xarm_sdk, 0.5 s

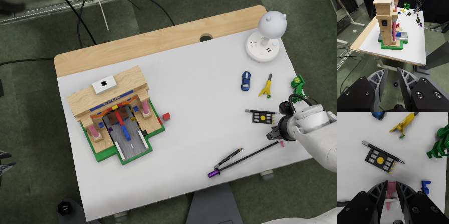R 313 -476 36, 26 2 -97, 12 -99 1, 19. L 389 327 222, 15 -61 -78, -97 -24 0, 21. Camera 83 -37 1230, 31 -8 -95, -26 -96 0
right.set_servo_cartesian([313.3, -475.7, 36.0, 179.6, -14.9, 7.2])
right.set_gripper_position(201)
left.set_servo_cartesian([389.5, 326.6, 222.0, 179.9, -38.8, -76.3])
left.set_gripper_position(229)

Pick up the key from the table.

right.set_servo_cartesian([325.6, -472.8, 36.0, 179.8, -15.1, 7.1])
right.set_gripper_position(0)
left.set_gripper_position(235)
